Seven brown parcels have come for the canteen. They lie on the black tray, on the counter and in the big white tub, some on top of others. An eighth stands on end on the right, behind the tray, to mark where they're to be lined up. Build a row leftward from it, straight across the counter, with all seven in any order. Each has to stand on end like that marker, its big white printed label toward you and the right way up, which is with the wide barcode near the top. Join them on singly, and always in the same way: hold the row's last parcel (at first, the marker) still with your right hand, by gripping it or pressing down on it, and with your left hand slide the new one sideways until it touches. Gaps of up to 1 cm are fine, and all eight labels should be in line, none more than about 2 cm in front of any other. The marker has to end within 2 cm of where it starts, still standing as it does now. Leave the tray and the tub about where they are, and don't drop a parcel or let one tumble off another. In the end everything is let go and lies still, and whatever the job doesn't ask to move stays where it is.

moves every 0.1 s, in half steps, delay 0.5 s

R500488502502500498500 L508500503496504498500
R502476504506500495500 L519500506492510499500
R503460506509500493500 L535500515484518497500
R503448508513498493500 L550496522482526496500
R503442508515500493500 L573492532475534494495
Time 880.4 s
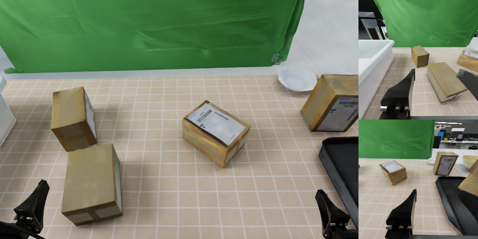C548 R575596291499536593600502501100 L430582293503523597600498497100

R505438510515500491500 L588492541470538497494
R505434510517500490500 L605494551470540499493
R505430510517500488500 L613496558472540502500
R503428508519500488500 L626500565476536504495
R503428508519498488500 L635502571480534506500
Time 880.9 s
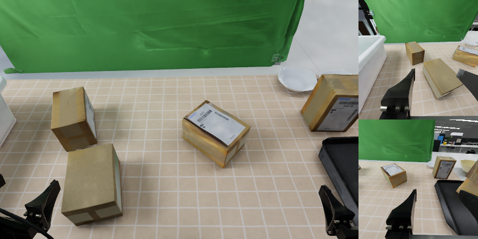C548 R575590292499532595600500501100 L435584295514533593599497487099

R501450506513498491500 L641506576488530505495
R500470504507500493500 L645510580495530506500
R500486504 L650512581500526504500
R500490502 L650516581504524502500
R498490502 L650516581510522497500
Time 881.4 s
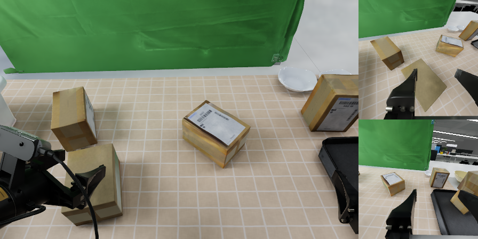C548 R576578293501522598600494500100 L458585306537554576591494460090

R500490502 L649518579514520495500
R500492502 L645520576515516493500
R500494502 L639522570517514490500
L605522553513510493500
L574520538511506493500
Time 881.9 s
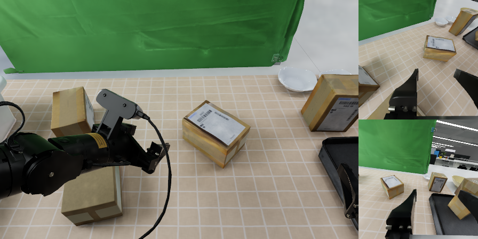C548 R576574293501518598600491501100 L488590323548560564582496443086

L540510519506502495500
L521502508
L510496503
L508494503
L508496503
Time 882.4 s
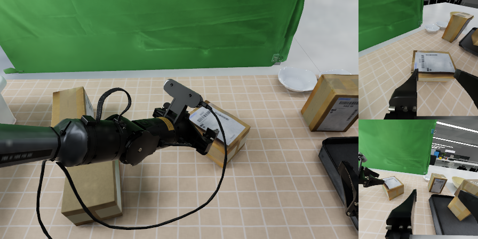C548 R576573294501517598600490501100 L513595335556553563575499434086

L508496503
L506496501
hold
hold
hold
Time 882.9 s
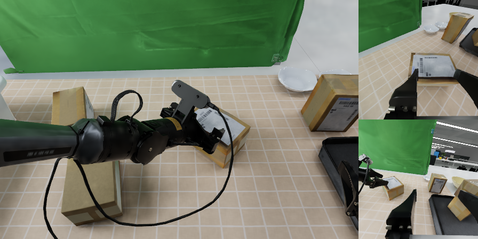C548 R575573294501517598600490501100 L517597338557552564575499433086

hold
hold
L500512498498502502500
L500522498
L498532496497502506500
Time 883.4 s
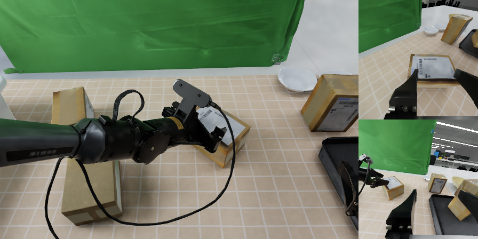C548 R575573294501517598600490501100 L518596338558551564575499434086

L498538496495500506500
R495504506496496498500 L493540493493500509500
R487506513494492497500 L491538491491500509500
R463514533487478491500 L485526483494500505500
R440522549481466484500 L478518476
R415532560478456476500 L465516463502502500500
R399538563477450470500 L456516454504502498500
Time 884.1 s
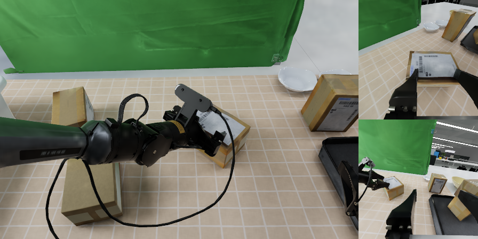C548 R575573294501518598600490501100 L519601338557553563574499433086

R384548556480444474500 L451520448507502493500
R376554551480442478500 L453522448507502493500
R389550540485452489500 L457524449509502491500
R409544520484460501500 L475508468507500491500
R401554511475456514500 L475508472509500491500
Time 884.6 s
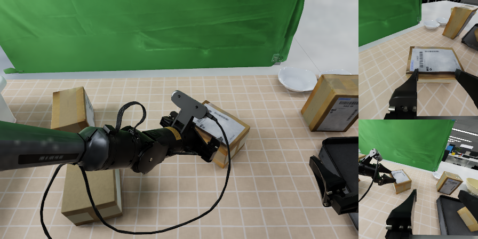C548 R565579302485532593596484521100 L516603335557553563575499434086

R392568507468456523500 L477514472507502491500
R386574506464460527500 L473520470505502494500
R414554507476474522500 L469512465
R440536507485486515500 L462502459
R466514505495492508500 L460490455
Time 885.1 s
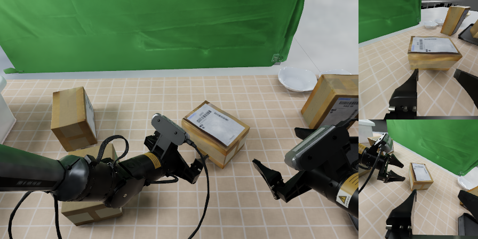C548 R543590311460548578582480554100 L508607326559546566574500433086

R484504501 L464478457
R494498497 L468460473502498496504
R495498494 L469448485501494492500
R495498494 L470440507485480485507
R495498494 L472440523470468480505
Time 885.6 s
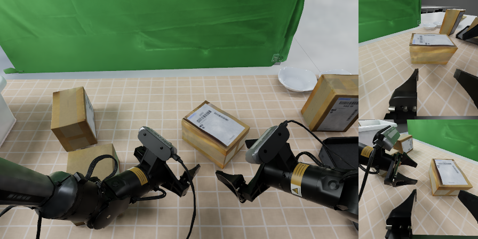C548 R526603314440555558571503571100 L502608321561542567574500433086

R496500496 L477442534449456468507
R498500496 L483440540436450457505
L489444535425450448505
L491448531423450444500
L494452525421454443500
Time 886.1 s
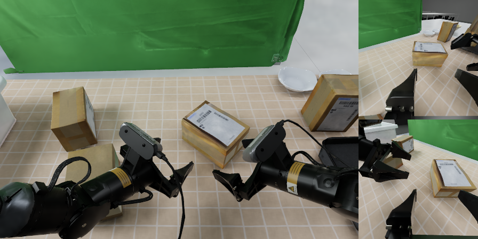C548 R525603314439554557570504571100 L497597318560538570577494437092

L496454522423456442500
L502454518423458440500
L505456516422462438500
L507458515420464437500
L509460515418468437500
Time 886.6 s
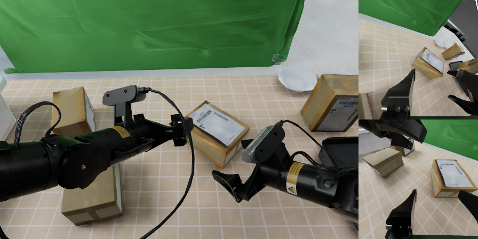C548 R525603314438554557570504572100 L494585328551551569583448478099

L511460513420474439500
L511458511423478440500
L508468505438484453500
L506476499453490466500
L504490496472498480500
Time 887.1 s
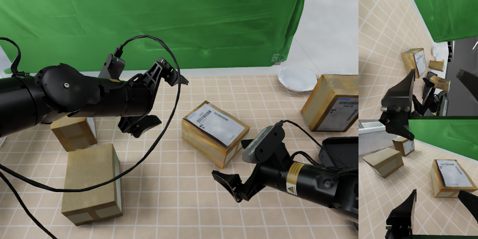C548 R525603314438554557570504572100 L493576335557561556551421534099

L501498492485500491500
L499502492492502497500
L499502492494502499500
L499504492
L499504494
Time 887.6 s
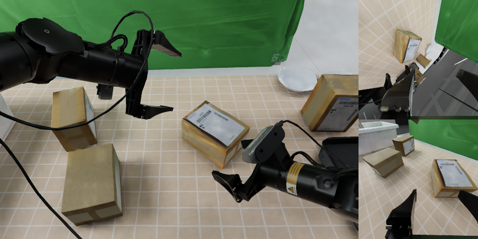C548 R525603314438554557570504572100 L495570338570559540516432571099

L499502494
L500502496
hold
hold
hold
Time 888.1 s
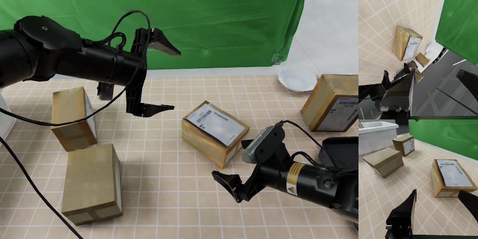C548 R525603313438554557570504572100 L495570338571558539514434574099

R508506497501502494500 L502506502506504505500
R518512494501504488500 L506510501515508513500
R543532486500508474500 L514524503534518527500
R567550480497512462500 L520536502550526542500
R566550478495512464500 L525544506565532553494
R555542481494510472500 L523552506569536558494
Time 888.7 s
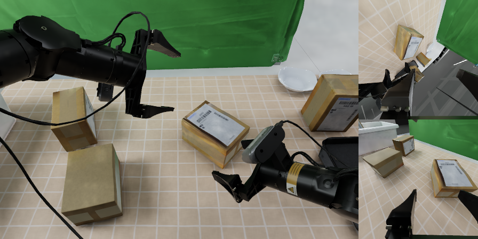C548 R525603313438554557569504572100 L495570337572559537515435574099

R533524489497508484500 L523554508571538558493
R518512496497504490500 L523552508573540558500
R510506499497504494500 L525548506573544558494
R508506501 L527546506573546558495
R506504501 L528544504573548556495
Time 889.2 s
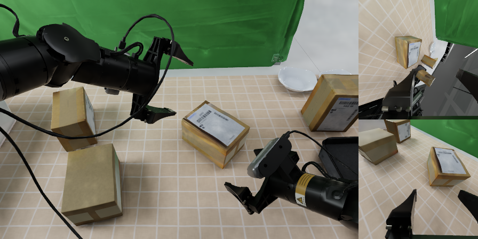C548 R533609310450564559572492569100 L499574338565563543539424552096

R506504501 L528542504573548556500
R504504502 L530542501573550554500
L532542499571552552500
L536544497569554550500
L538546497566554546500
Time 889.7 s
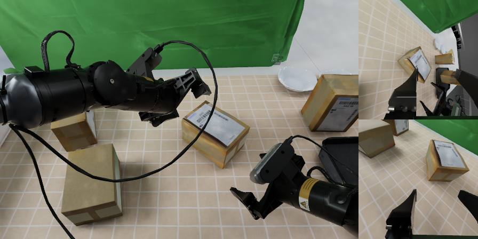C548 R535611308454566559572489568100 L506581339555563555576434499086

L534542497551542534500
L528538496536532525500
L518522496519518512500
L512508495510510505500
L508500495508506501500
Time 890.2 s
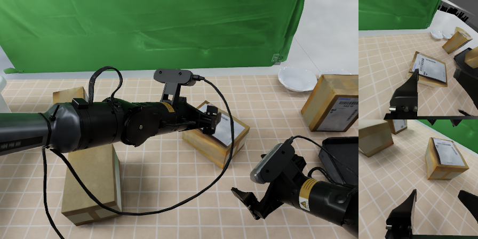C548 R536612308456567559573489567100 L514590338555556563583476449084

L506498495506504499500
L505498494506504499500
L505498494504504500500
L503498494
L502498496
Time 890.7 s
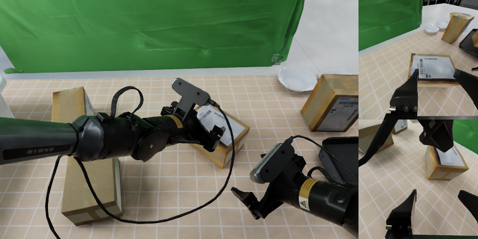C548 R536612309456567559573489567100 L518596338557553563575497434084

hold
hold
hold
hold
L500508500498500502500
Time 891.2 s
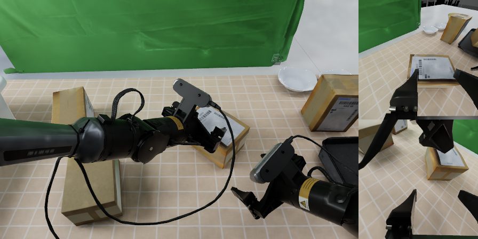C548 R536612309456567560573488567100 L518596337558552563574499433084

L500518500
L500530500496500504500
L498542500495500506500
L496542498493500509500
L494540497493500509500
L487528487494500505500
L480520480498500502500
L469512471502500498500
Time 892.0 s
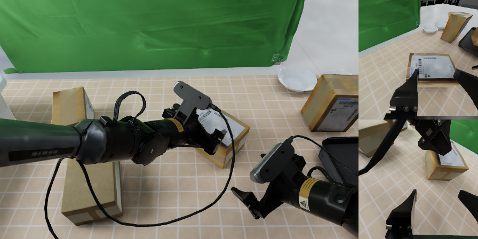C548 R536612309456567560573488567100 L518598337558552562574499433084

L461512461504500496500
L456516456507500493500
L456518456509500491500
R490490505503498506500 L463516461511500489500
R481480510503496512500 L467512467513500487500
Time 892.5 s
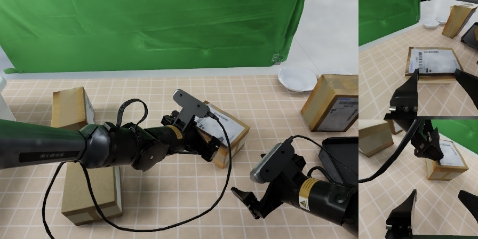C548 R536612309456567560573488567100 L517603335557554562574499432084

R457456514504492528500 L474514472511500489500
R437436517503488540500 L478516478509500491500
R439448517503490536500 L476506474506500495500
R451468518500492526500 L467498467
R473486510501496514500 L465486465
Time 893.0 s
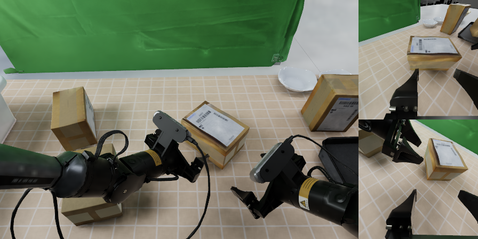C548 R535611309455567560573489567100 L508607326559549564574499432084

R486492505501500508500 L465476467
R492494501 L470458480504496496505
R496496500 L471446494503492494505
L475436516487478485508
L475436532472466480506
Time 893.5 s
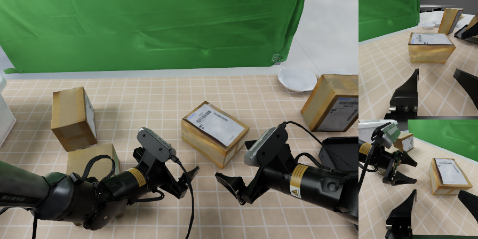C548 R526603313441556558570501571100 L502608319562543566573499432084

L482438542449454466507
L486436547436448457505
L492440543427446448505
L495444537425448444500
L501448530423452442500
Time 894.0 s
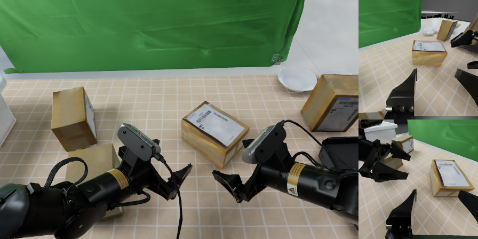C548 R525602313440555558571502571100 L497597317561539569576495436092

L502450528423454440500
L506450526422458438500
L510450523422460438500
L514452521422464436500
L516456521420466437500
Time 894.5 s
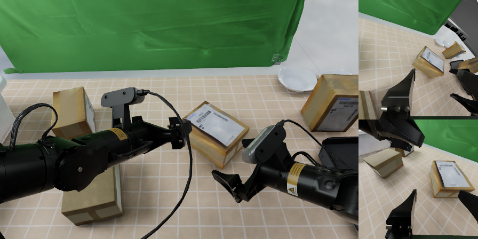C548 R524602313439554558570503571100 L493585327550552569583449478099

L518454519420472437500
L518452519422476436500
L515460511439484449500
L513468507455490462500
L510482501476498478500
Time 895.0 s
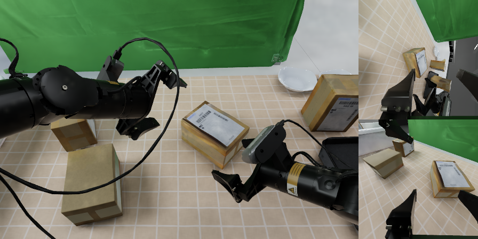C548 R524602313439554558570503571100 L492577334556562555552422535099

L508490499487500489500
L506494499494502495500
L504494500
L504494500
L504496500
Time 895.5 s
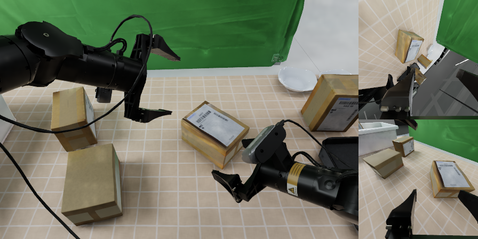C548 R524602313439554558570503571100 L494572337569560539517433572099

L504496500
hold
hold
hold
hold
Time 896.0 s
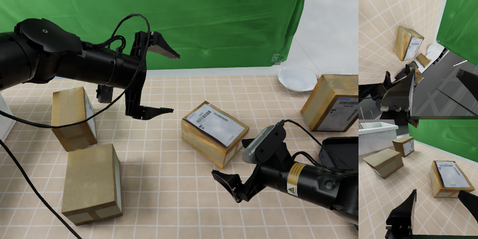C548 R524602313439554558570503571100 L494571337571559538514435575099

hold
R508508497500500496500 L502506500509504507500
R517514492499502490500 L506510499515508513500
R541532484498506476500 L512524501532516527500
R564548478497510462500 L518538504550524542500
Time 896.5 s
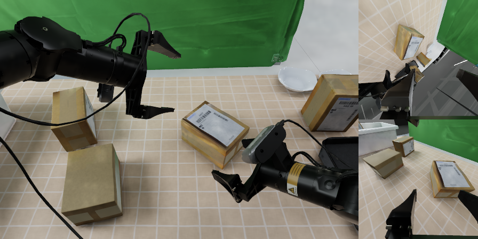C548 R524602313439554558570503571100 L495571337572559537514436575099

R564544478497510464500 L521546508563530551494
R555534481498510474500 L521554506567534556494
R531516489499506486500 L523554506569538558493
R518504494499504494500 L523552506571540558500
R510496499 L523548506571542558494
R508496499 L525546506571544556495
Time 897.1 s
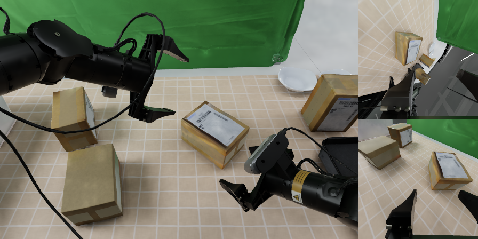C548 R530608310447562558571495570100 L498572338567562541532426560098

R508496501 L526544504571546556495
R508498501 L526542502571548554500
R506498501 L530542501571550552500
L532542499571552552500
L534544497568554548500
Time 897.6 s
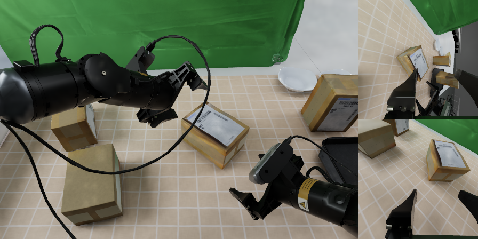C548 R535611308454566559572490568100 L504580339556564553570430510088

L536544495566552544500
L532542497549542532500
L528540498534530523500
L520524496517516511500
L511510493510510503500
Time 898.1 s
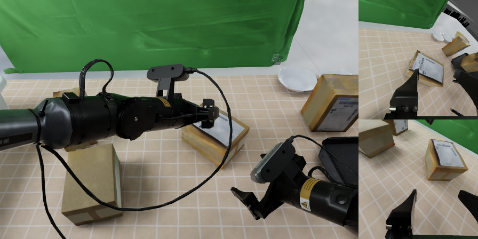C548 R536611308455567559573489568100 L511588338554558562584467457084

L505500494506504499500
L505498494
L504498496
L503498494
L504498496
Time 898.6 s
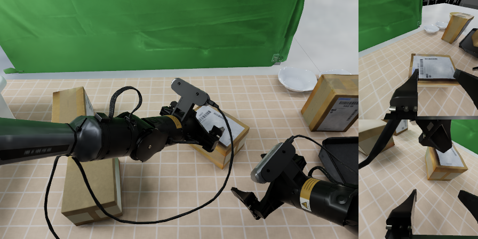C548 R536611308455567559573489568100 L517596338557553563575498434084

L502498496
hold
hold
hold
hold
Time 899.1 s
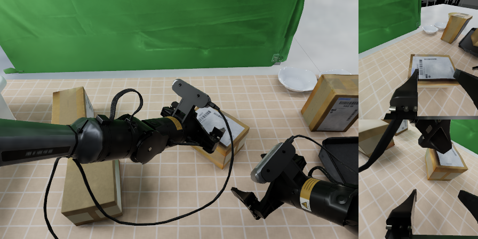C548 R536611308455567559573489568100 L518596337558552563574499433084

L500508500498500500500
L500518502496500502500
L500530502494500505500
L500540502493500507500
L496540500493500507500
L496536498493500507500
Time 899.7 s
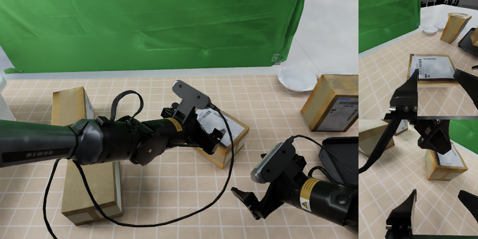C548 R536611308455567559573489568100 L518596337558551563574499432084

L487524491496500504500
L479516484
L468512473502498498500
L459512461504498496500
L456516458507500493500
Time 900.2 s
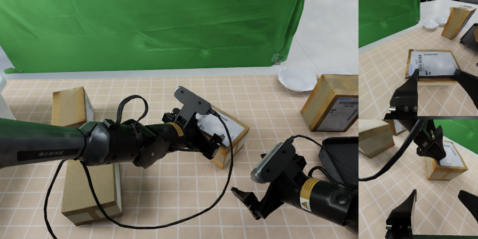C548 R536611308455567559573489568100 L518602336557555561573499432084

L456518456509500491500
R488490503502498504500 L463516461511500489500
R479480508503496510500 L467514467513500487500
R455458514504494526500 L474514472511500487500
R433440520505490540500 L478516478509500489500
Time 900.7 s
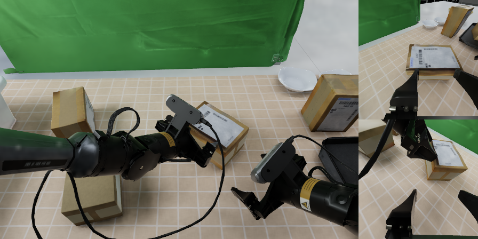C548 R536611308455567559573489568100 L513604332558553562574499432084

R431450520503488536500 L475508472503500494500
R443472519500490526500 L469498467
R467494509499494514500 L467488463
R480502502499496508500 L467476465502500498500
R488502499 L470458479504496496505
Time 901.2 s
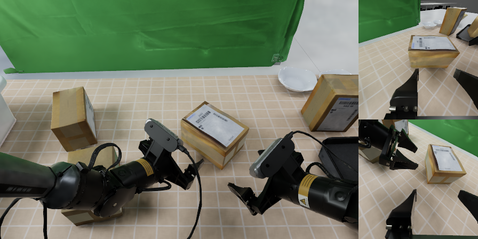C548 R532607310450563560573493568100 L505608324561544566574499432084

R490504499 L471444492503492492505
R492504499 L475436516489478485508
R492504499 L477436532470468480505
R494502499 L484438542449456466507
R496500498 L488436547436448455505
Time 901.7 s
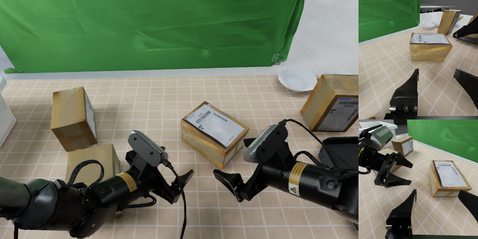C548 R525602313440554559571502570100 L498606317562542566573499432085

L494440543427446448505
L497444538423448444500
L501448532423450442500
L502450528423454440500
L506450526422456438500
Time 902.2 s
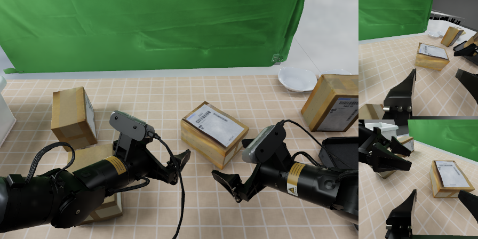C548 R524602313439554558570503571100 L494592321556543571582479447096

L512450523422460436500
L514452523422464436500
L516456521420468437500
L518454519420472437500
L517452517422476438500
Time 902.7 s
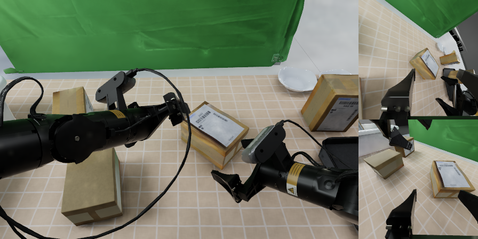C548 R524602313439554558570504571100 L492582330550558564575434501099

L515460511440484451500
L513470507455490464500
L508484503474496478500
L506492499485500489500
L504494500494502495500
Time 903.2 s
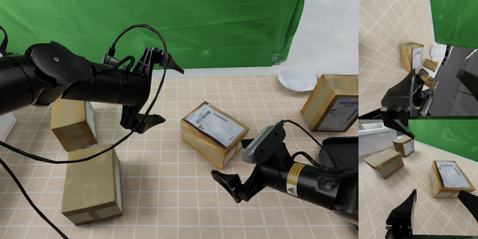C548 R524602313438554558570504571100 L493574336562562547534424555099

L504496500496502496500
L502496500
L502496500
L502496500
hold
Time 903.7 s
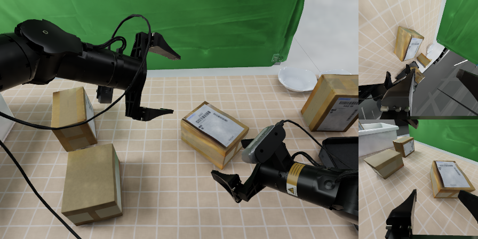C548 R524602313438554558570504571100 L494571337571560538515434574099

hold
hold
hold
R510506497499502494500 L504506500506504505500
R517514492501502488500 L506512499515508513500
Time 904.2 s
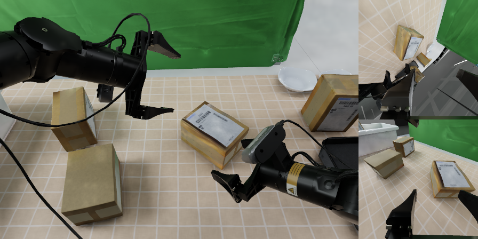C548 R524602313438554558570504571100 L495571337571559538515435575099

R543534484500506474500 L512524503534516527500
R566550474497510462500 L518538504550524542500
R566548472495510464500 L521548506563532553494
R554538475496510472500 L521556506569536558494
R533522483497506484500 L520554504571540560493
R519510490499504492500 L523552506573542560500
R510504495 L523548506573544560494
